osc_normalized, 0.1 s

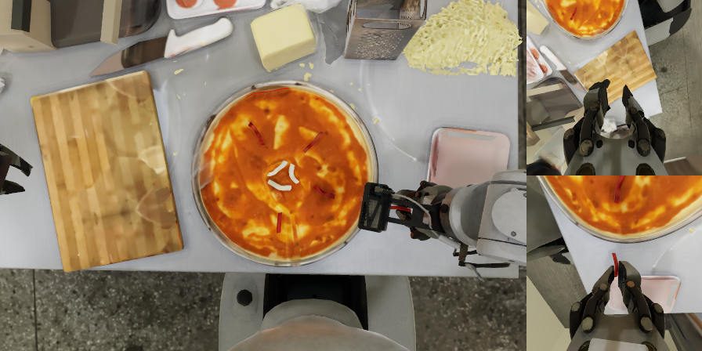R 241 -139 73, -3 36 -93, 98 -19 -11, 6. L 300 409 282, -15 -41 -90, -94 34 0, 20. Camera 302 11 833, -1 11 -99, 0 -99 -11

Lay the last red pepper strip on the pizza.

[0.014, 0.093, 0.001, 0.001, -0.015, 0.029, 1.00, 0.000, 0.000, 0.000, 0.000, 0.000, 0.000, 0.65]
